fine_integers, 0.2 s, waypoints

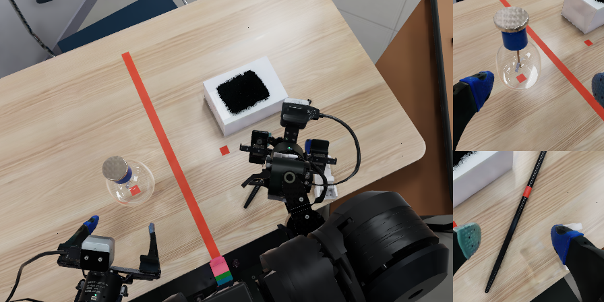R 219 -219 135, 45 -37 -81, -58 -81 5, 65. L 201 121 162, 78 -50 -38, -54 -84 0, 93. Camera 43 -4 872, 27 -13 -95, -43 -90 0
21935,-21850,13460,26596,-8224,8366,6519,20116,12062,16214,22831,-6741,15276,9302

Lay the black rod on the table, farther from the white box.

22925,-22289,11568,27084,-12132,6826,6386,20025,11965,16414,22764,-6725,15343,9340
